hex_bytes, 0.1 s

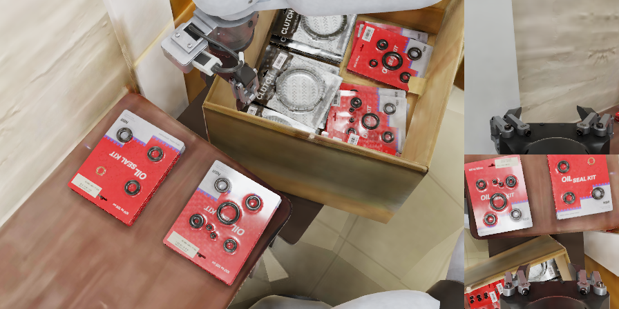R -12 718 372, -3 100 1, -76 -3 65, 63. L -411 705 27, -39 27 88, 91 -1 41, 90. Camera 857, 0 94 35, 100 0 0

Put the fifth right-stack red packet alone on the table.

6A67D78567E07ED8D14A6800800800800800800000
